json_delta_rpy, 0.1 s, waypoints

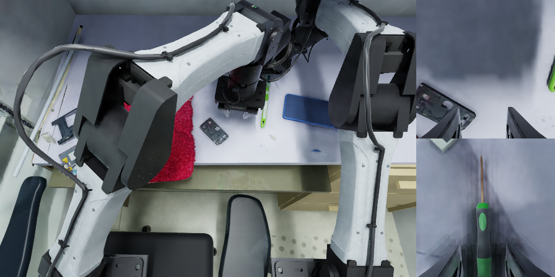R 527 -130 16, 11 56 -82, 97 -23 -3, 36. L 353 -59 54, -2 1 -100, -14 -99 -1, 38. Camera 55 -3 569, 41 2 -91, 2 -100 -1

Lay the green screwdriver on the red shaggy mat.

{"right": {"position": {"x": 3.5, "y": 2.3, "z": -0.8}, "rotation": {"roll": -0.2, "pitch": -0.6, "yaw": -0.1}}, "left": {"position": {"x": 0.1, "y": -0.4, "z": -0.5}, "rotation": {"roll": -0.4, "pitch": -0.6, "yaw": 0.1}}}
